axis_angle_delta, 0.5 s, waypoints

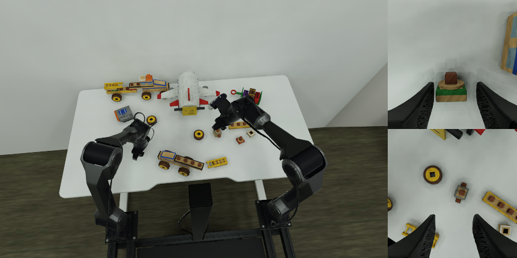R 347 -129 191, 31 17 -94, 58 -81 4, 43. L 326 245 24, 7 19 -98, 95 -32 1, 49. Camera -145 19 1007, 50 -3 -87, -7 -100 -1

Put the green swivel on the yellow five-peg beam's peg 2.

right gripper: 4.4
left position: -0.3 0.2 -0.6; rotation: 0.29 0.96 0.03 0.6; gripper: 4.6
